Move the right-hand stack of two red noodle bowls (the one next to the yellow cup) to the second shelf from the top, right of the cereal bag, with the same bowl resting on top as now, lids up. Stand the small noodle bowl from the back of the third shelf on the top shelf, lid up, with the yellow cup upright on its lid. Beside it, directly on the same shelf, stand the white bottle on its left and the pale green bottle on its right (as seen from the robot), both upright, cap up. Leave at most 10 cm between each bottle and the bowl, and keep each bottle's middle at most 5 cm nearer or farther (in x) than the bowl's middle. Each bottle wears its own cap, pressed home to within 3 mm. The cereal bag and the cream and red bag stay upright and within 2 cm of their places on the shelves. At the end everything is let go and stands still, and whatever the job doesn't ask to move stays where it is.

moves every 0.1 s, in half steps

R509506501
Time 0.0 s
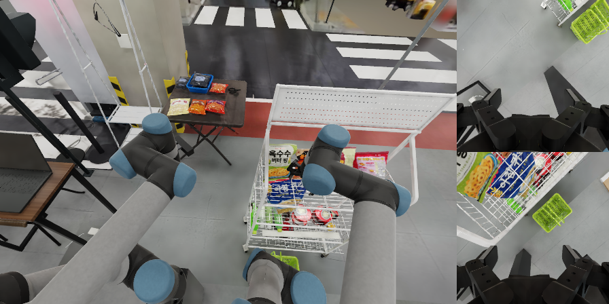C549 R575662343501600504566503425085 L450664354501600500569499427085

R532526503
R568556504
R610592499498498499500
R650630488496496499500
R682662466496496499500
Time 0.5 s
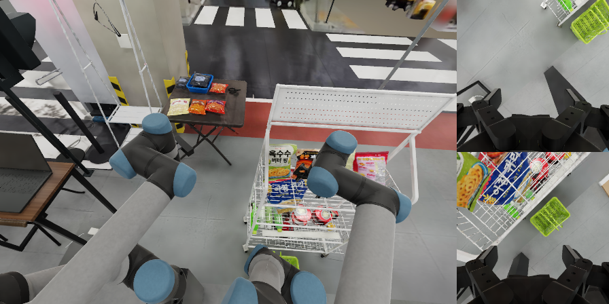C549 R586671344501600504566502425085 L450664354501600500569499427085

R649636465
R659652440496496499500
R664668412496496499500
R628636421
R632654395496496502500
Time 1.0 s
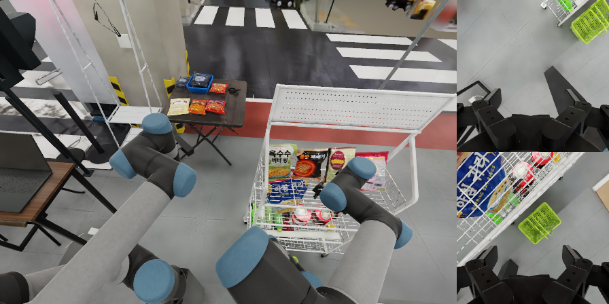C549 R611693336502600503568501427085 L450664354501600500569499427085

R622662371496496502500
R614674348496496502500
R582638372
R563634364496496502500
R544624367
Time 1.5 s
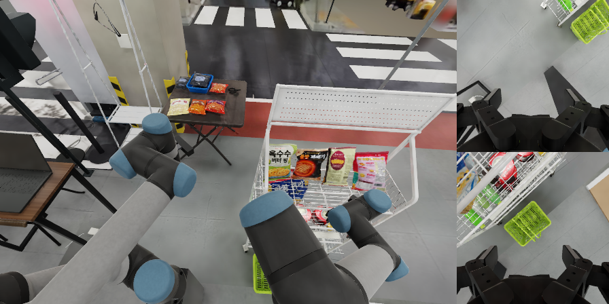C549 R626713319502600501569500428085 L450664354501600500569499427085

R530618370498496503500
R516602382
R505578409
R498552440
R495532465
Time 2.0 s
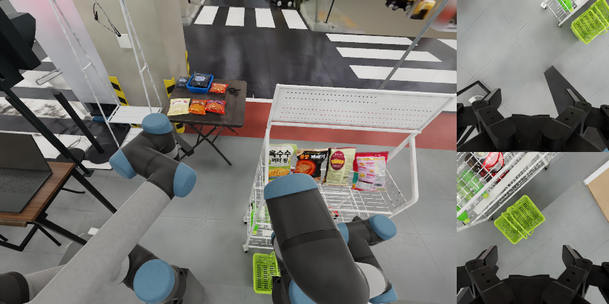C549 R630728301501600500570500429085 L450664354501600500569499427085

R495518482
R494512491
R496508495
R495506497
R496502499
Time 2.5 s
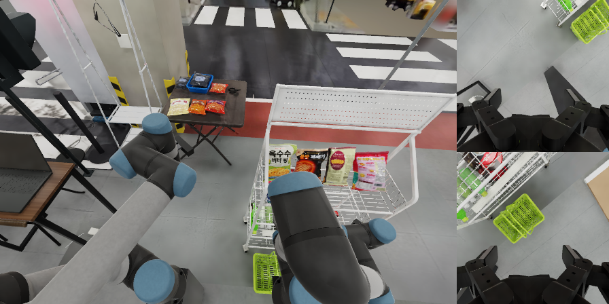C549 R630730299500600500571500429085 L450664354501600500569499427085

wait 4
R505498503
R515500506501498498500
R532504513504498498500
R556508522508498496500
R579514531512496494500
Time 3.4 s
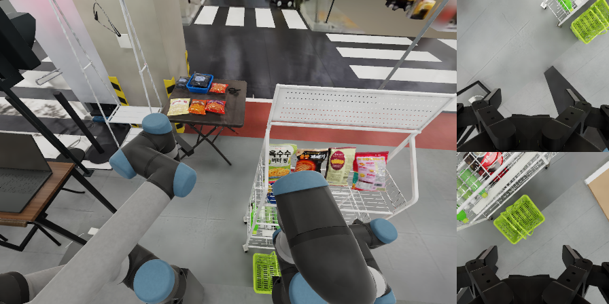C549 R632731300500600502571501429085 L450664354501600500569499427085

R602522539516496491500
R622532549520494489500
R642546555524494487500
R657560561526492487500
R668576564528492485500
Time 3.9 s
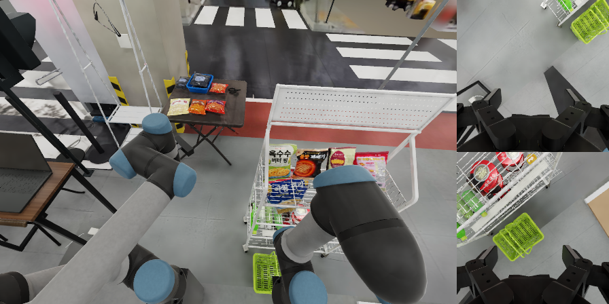C549 R650736308505599512573504432085 L450664354501600500569499427085

R674594568530490482500
R676614569531490480500
R670634570534488480500
R662654569534488480500
R647672569535486478500
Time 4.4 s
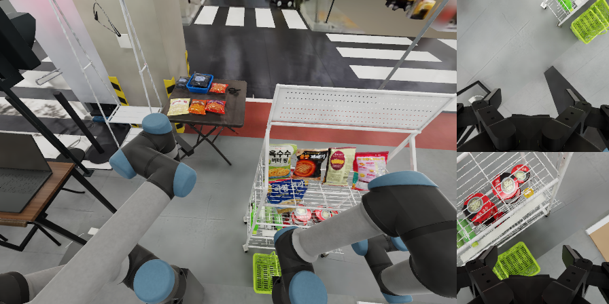C549 R676753318513595528577508437085 L450664354501600500569499427085

R628688568534486475500
R606702564534484475500
R579712562534484475500
R549718559533484474500
R521718554533484474500
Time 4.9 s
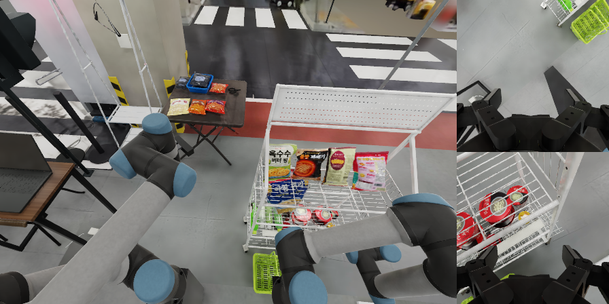C549 R691783328521586546583509445085 L450664354501600500569499427085

R492716550531484473500
R463708545530484475500
R439698542529484476500
R419682539526484477500
R404666536525484478500
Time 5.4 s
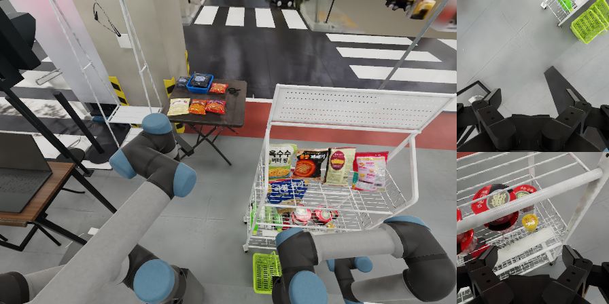C549 R686813336527575560588506453085 L450664354501600500569499427085

R395648532522486479500
R391628526521488480500
R394608523517488483500
R404588518515490486500
R419568514511492488500
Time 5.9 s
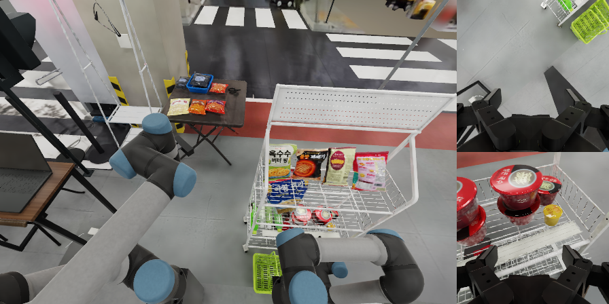C549 R671832340529566569591502459085 L450664354501600500569499427085

R440548509509494491500
R459530506505496493500
R476516503
R487508501
R496504499
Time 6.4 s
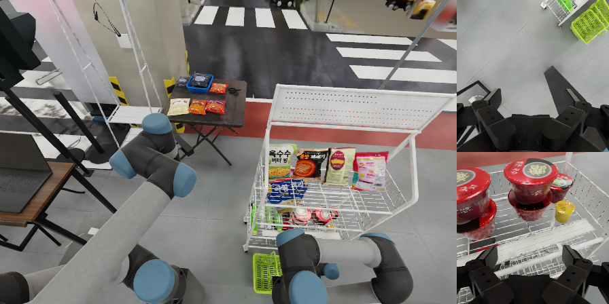C549 R665836341530563571592500461085 L450664354501600500569499427085

hold
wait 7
R503508507
R514530522
R528558547
R545588578499502502500
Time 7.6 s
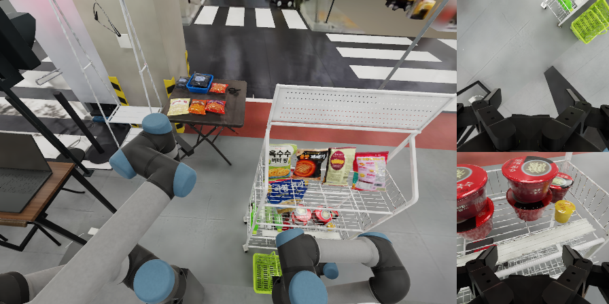C549 R666840343530563572592500461085 L450664354501600500569499427085

R558608609
R565616638
R565610658502502501500
R558596665503502500500
R545574656506502499500
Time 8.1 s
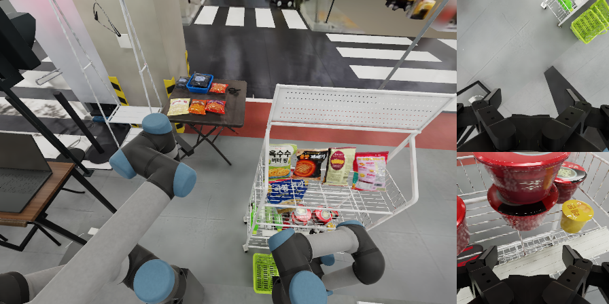C549 R676856362531563571592500460085 L450664354501600500569499427085

R529552625
R515532586
R507518553
R501510530
R499506516
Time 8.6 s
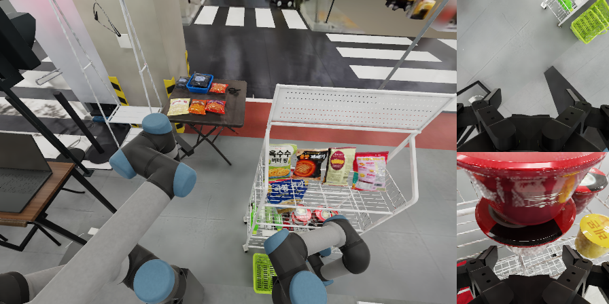C549 R679861374532561572591500460085 L450664354501600500569499427085

R497504508
R497504505
R495502504
R496502502
hold
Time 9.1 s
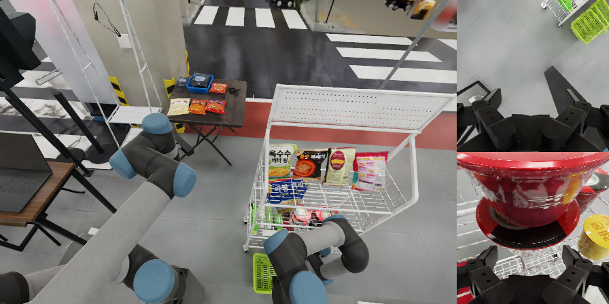C549 R679861375532561572592500460085 L450664354501600500569499427085

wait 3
R502502501
R502504504
R503504507
R503504510
R503504510
R505504511
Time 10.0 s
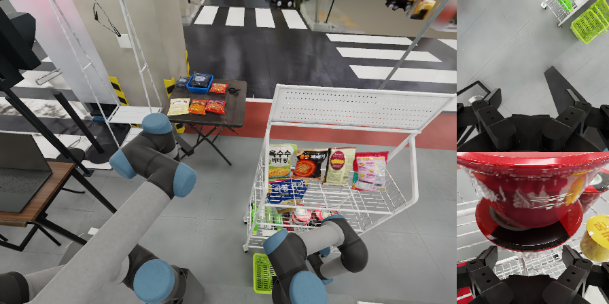C549 R679862376532561572592500460085 L450664354501600500569499427085

R503504510
R503504510
R503504510
R504504508
R503504507
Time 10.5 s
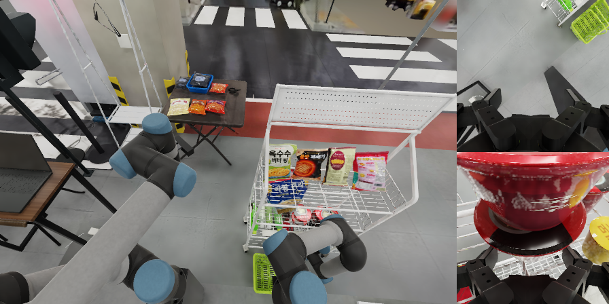C549 R679862378532561572592500460085 L450664354501600500569499427085

R504502508
R504502508
R503502507
R504502505
R504500505
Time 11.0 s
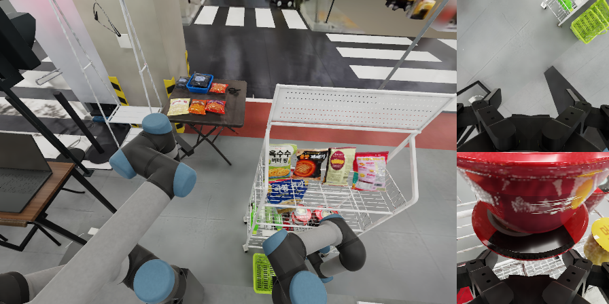C549 R680863378532561572592500460085 L450664354501600500569499427085

R505500506
R505500506
R504500505
R504500505
hold
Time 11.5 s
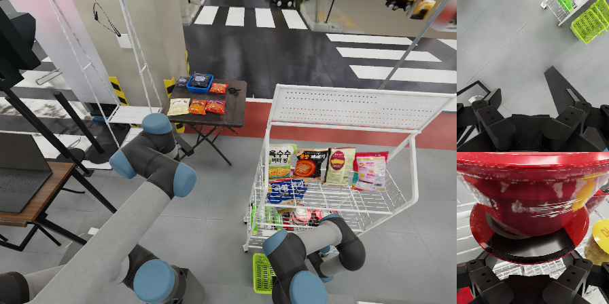C549 R680863379532561572592500460085 L450664354501600500569499427085

hold
hold
hold
hold
hold
R500500500500500500477
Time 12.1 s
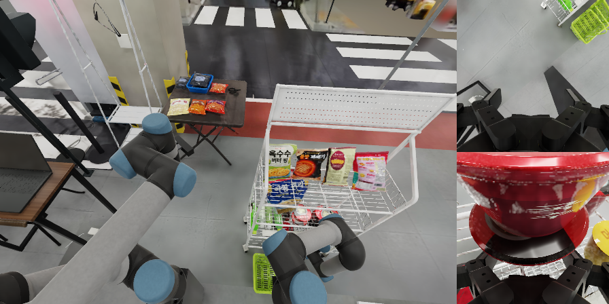C549 R681863380532561572592500460085 L450664354501600500569499427085

R498500499500500500477
R498500499500500500477
hold
R498500499500500500483
R498500499500500500486
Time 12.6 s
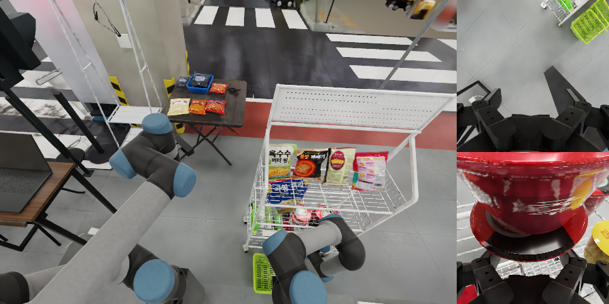C549 R680863379532561572592500460076 L450664354501600500569499427085

R500500500500500500486
R500500500500500500486
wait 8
R495494479499498502490
R479476436499492504490
R463454399503488507490
R460442389504488505490
R470448413505490503490
R483458444504494501490
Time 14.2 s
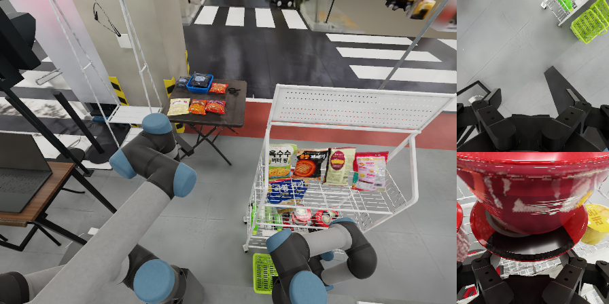C549 R675859367526562574593504464076 L450664354501600500569499427085

R495472469
R503482485
R507488493
R510490497
R508492499
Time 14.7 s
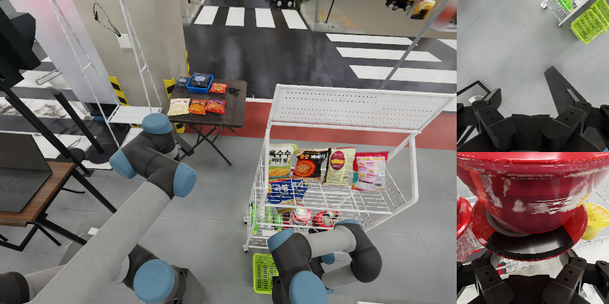C549 R674856364525561575594504465076 L450664354501600500569499427085

R507494500
R504496501
hold
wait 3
R503498485
R517484444498504503490
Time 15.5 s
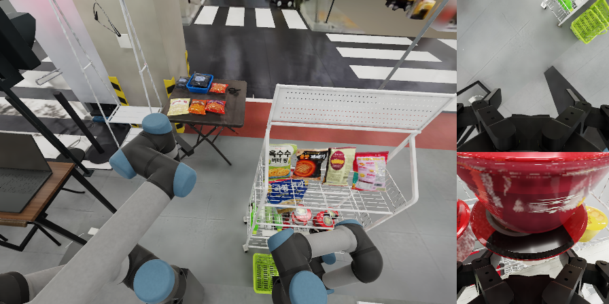C549 R675855364526561575594503465076 L450664354501600500569499427085

R533462386497506505490
R544434326495510507490
R543404278497514508490
R531418316498510506490
R519400306504512505490
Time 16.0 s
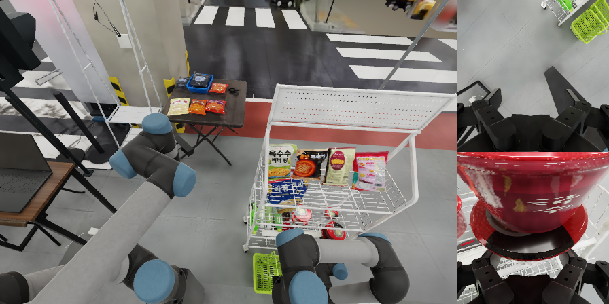C549 R681846340528563573592505461076 L450664354501600500569499427085

R506390314507514505490
R496386324508516503490
R490400357509514501490
R490428403507510500490
R491454443504506501490
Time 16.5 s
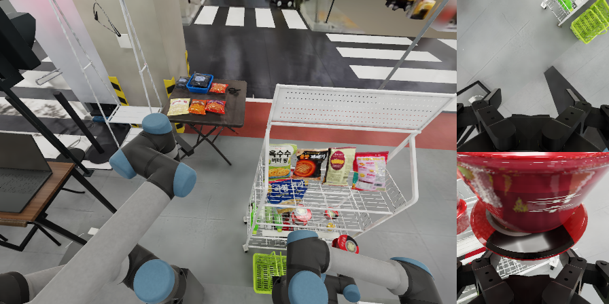C549 R681831317532561573589507455076 L450664354501600500569499427085

R495476469
R496488485
R497494493
hold
hold
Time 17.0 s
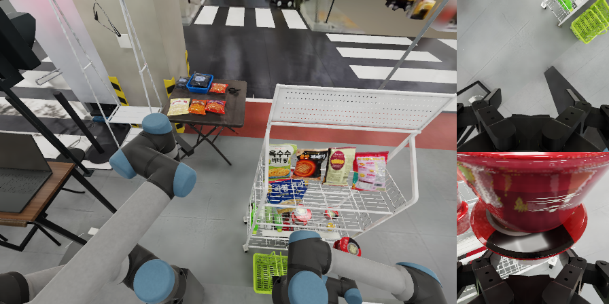C549 R681829314532561573588508454076 L450664354501600500569499427085

hold
hold
R509472509500500497490
R524398529496500488490
R535302558493502478490
R533214589495502469490
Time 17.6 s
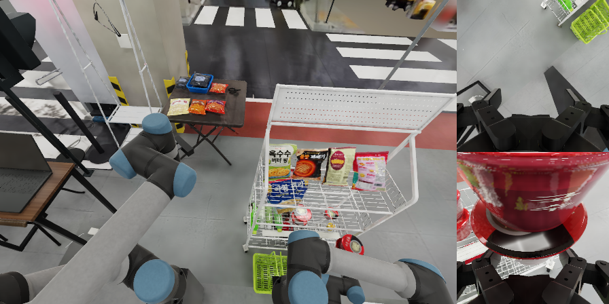C549 R683818316535560572588504454076 L450664354501600500569499427085

R523250579495502472490
R504234588499502470490
R496310565500500478490
R489338558501500481490
R490394539501500488490
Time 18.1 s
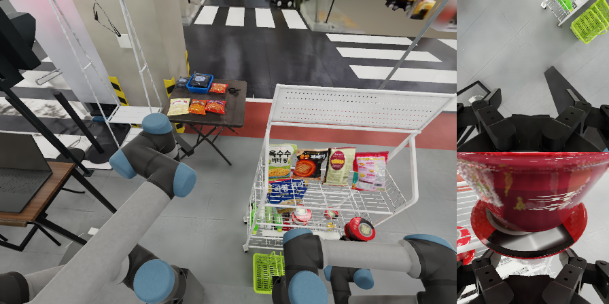C549 R685786327543556571588493453076 L450664354501600500569499427085

R492434526500500493490
R494464515
R496482509
R498492506
R499496504
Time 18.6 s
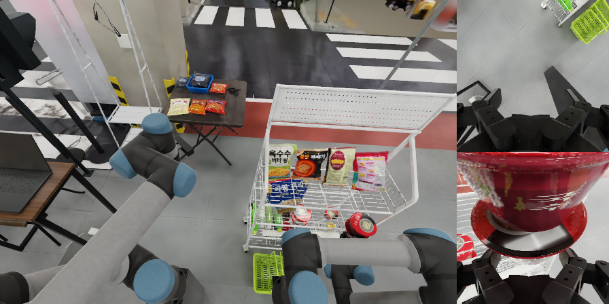C549 R684777330544555571588490453076 L450664354501600500569499427085

hold
hold
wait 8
R499514516500498503490
R495540560503494507490
R488576618504490512490
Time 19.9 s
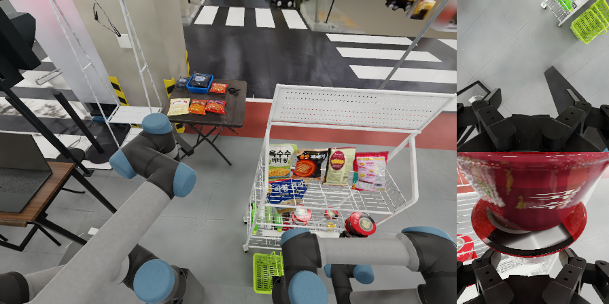C549 R684779332543555572588491454075 L450664354501600500569499427085

R476604674504486515490
R463616699505484518490
R460602682504486515490
R468572634504490512490
R475544585501494508490
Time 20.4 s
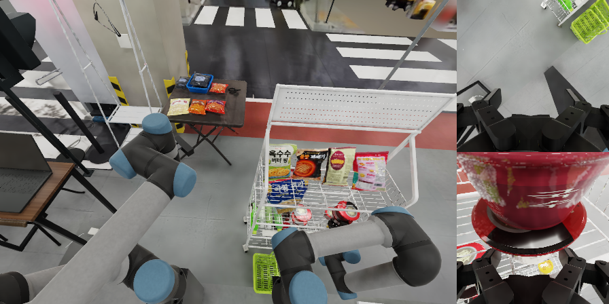C549 R681793355535556575591498459075 L450664354501600500569499427085

R485524546501496506490
R491512523
R495506511
R495502507
R498500503
